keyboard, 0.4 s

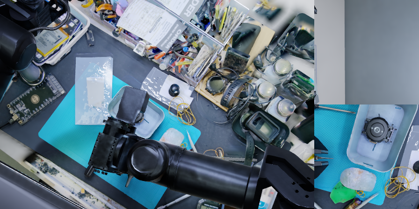R -47 939 29, 20 98 -6, 93 -21 -30, 12. L -111 780 455, 59 30 75, 79 -2 -61, 107. Camera 1010, 0 99 16, 100 0 0

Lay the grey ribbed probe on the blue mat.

R> a15 f35 s4 e8 j1 x12
